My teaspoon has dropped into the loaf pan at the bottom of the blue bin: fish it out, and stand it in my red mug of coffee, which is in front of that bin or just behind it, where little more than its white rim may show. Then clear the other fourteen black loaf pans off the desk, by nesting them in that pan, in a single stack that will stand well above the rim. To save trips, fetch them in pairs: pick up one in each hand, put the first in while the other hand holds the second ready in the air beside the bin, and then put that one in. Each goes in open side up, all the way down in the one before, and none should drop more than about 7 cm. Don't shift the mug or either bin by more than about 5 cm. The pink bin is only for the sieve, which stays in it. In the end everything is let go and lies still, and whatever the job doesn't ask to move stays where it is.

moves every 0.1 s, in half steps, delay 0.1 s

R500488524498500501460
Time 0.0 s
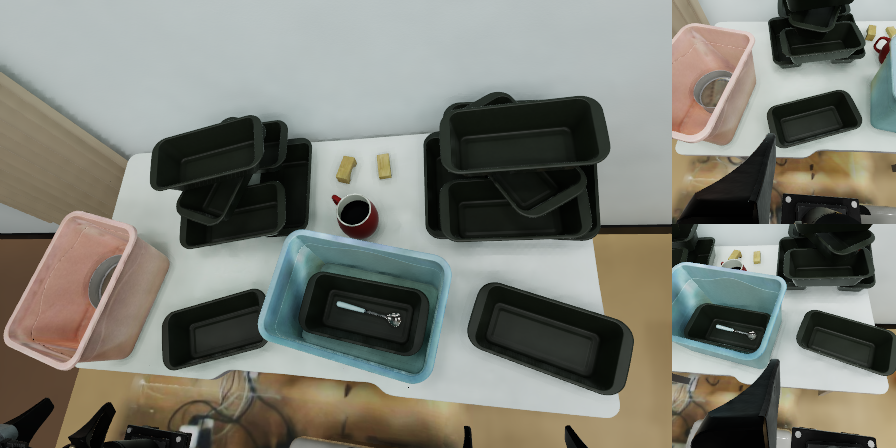C564 R518641240495568573600505502100 L370637245502565576600503495100

R504478549496502500460
R498472574496496500460
R491468587497490499468
R486470591498486496481
R470478585500478496494
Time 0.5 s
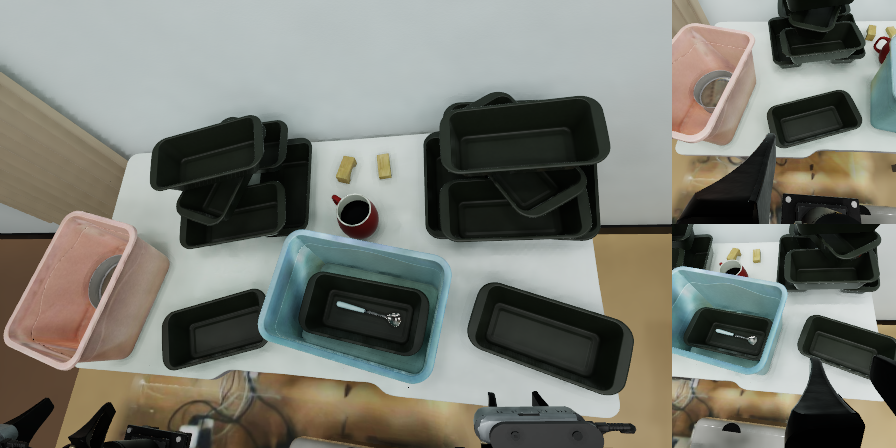C564 R518638250494573569600505504038 L370637245502565576600503495100

R461486576500472496500
R462492565502474495500
R472492549501480493500
R472494538502482495500
R473494531503484496500
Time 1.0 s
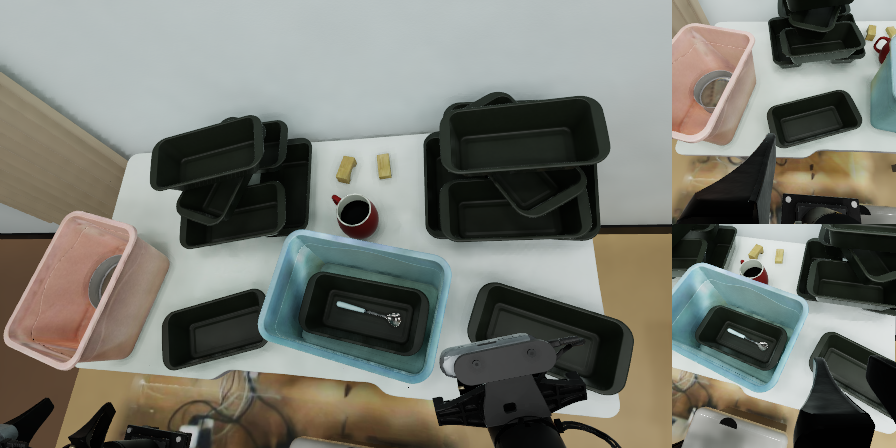C564 R510638263483575564598503521035 L370637245502565576600503495100

R477496526503486496500
R480494523503488496500
R482494522503488496500
R483494519503488496500
R483494519503488496500
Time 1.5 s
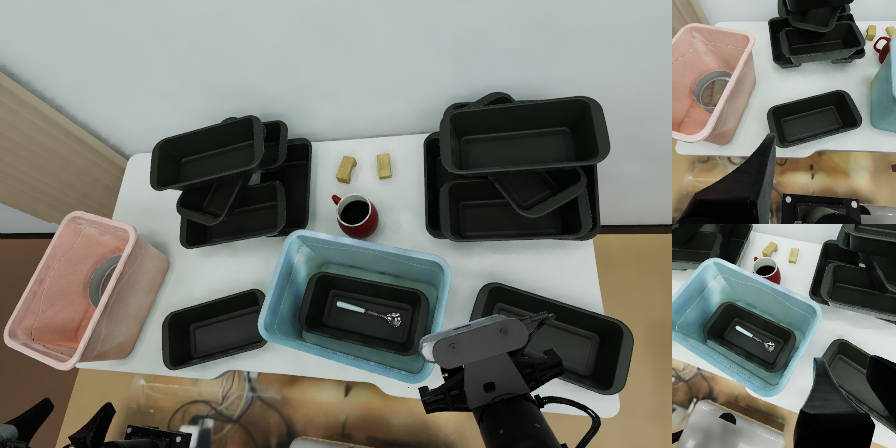C564 R507638266480575563596502528035 L370637245502565576600503495100

R483496519503490496500
R484494517504492498500
R491494513504494498500
R496492511
R498492510
